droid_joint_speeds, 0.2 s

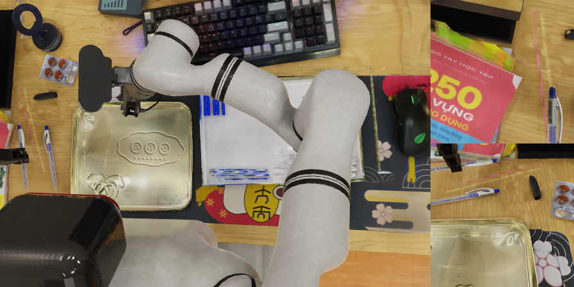R joints 60 109 -123 -78 -112 -67 150, 299 99 58, -1 51 -86, 100 2 0, 30. L joints -9 -62 115 123 -66 -85 -54, 178 328 45, 0 1 -100, 18 -98 -1, 8. Camera 141 -208 854, 8 16 -98, 1 -99 -16

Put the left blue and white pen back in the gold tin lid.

[-0.29, -0.48, 0.10, -0.56, 0.19, -0.28, 0.00, 0.51, -0.47, -0.40, 0.29, 0.26, 0.22, -0.38, -0.74, 1.00]
